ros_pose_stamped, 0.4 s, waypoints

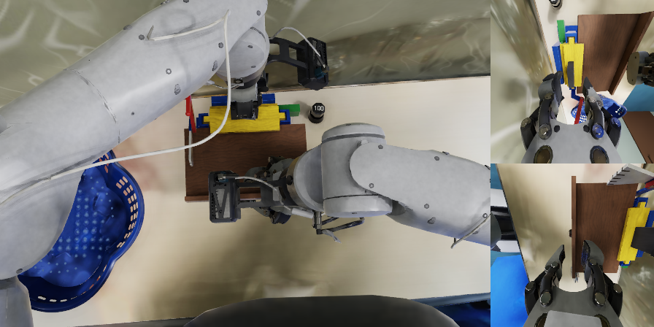R 360 7 142, 9 44 -89, 99 5 12, 32. L 499 23 184, 2 -9 -100, -100 -4 -2, 35. Camera 189 27 908, 28 0 -96, 0 -100 0
right_pose: {position: {x: 0.3603, y: 0.0066, z: 0.1418}, orientation: {x: -0.659, y: -0.716, z: -0.197, w: 0.121}}
right_gripper: {position: 0.0318}
left_pose: {position: {x: 0.4990, y: 0.0226, z: 0.1838}, orientation: {x: 0.719, y: -0.694, z: 0.040, w: 0.027}}
left_gripper: {position: 0.0353}

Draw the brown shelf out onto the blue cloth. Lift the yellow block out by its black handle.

right_pose: {position: {x: 0.3609, y: 0.0064, z: 0.1417}, orientation: {x: -0.660, y: -0.715, z: -0.197, w: 0.120}}
left_pose: {position: {x: 0.5037, y: 0.0306, z: 0.1835}, orientation: {x: 0.724, y: -0.689, z: 0.039, w: 0.018}}
left_gripper: {position: 0.0364}
